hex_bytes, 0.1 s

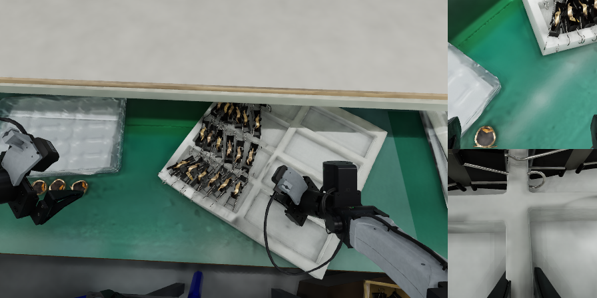R 136 674 167, -59 72 37, 54 1 84, 16. L -314 496 159, 48 77 42, 67 -1 -74, 98. Camera 708, 0 92 40, 100 0 0

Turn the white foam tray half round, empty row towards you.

8418777C274180D89EFFF800800800800800800003
